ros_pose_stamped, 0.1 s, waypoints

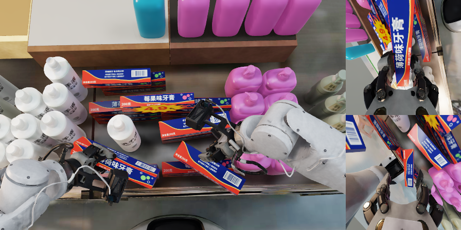R 379 -86 295, 2 47 -88, 76 -58 -29, 71. L 354 180 307, 32 -44 -84, -79 37 -49, 36. Camera 242 12 1127, 26 -1 -97, -3 -100 0
right_pose: {position: {x: 0.3793, y: -0.0862, z: 0.2954}, orientation: {x: -0.882, y: -0.403, z: -0.112, w: 0.215}}
right_gripper: {position: 0.0706}
left_pose: {position: {x: 0.3540, y: 0.1800, z: 0.3068}, orientation: {x: -0.486, y: 0.827, z: -0.281, w: 0.030}}
left_gripper: {position: 0.0357}

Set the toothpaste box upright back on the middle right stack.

right_pose: {position: {x: 0.3554, y: -0.1015, z: 0.2594}, orientation: {x: -0.887, y: -0.435, z: -0.085, w: 0.125}}
right_gripper: {position: 0.0710}
left_pose: {position: {x: 0.3416, y: 0.2010, z: 0.2629}, orientation: {x: -0.629, y: 0.759, z: -0.160, w: -0.047}}
left_gripper: {position: 0.0183}
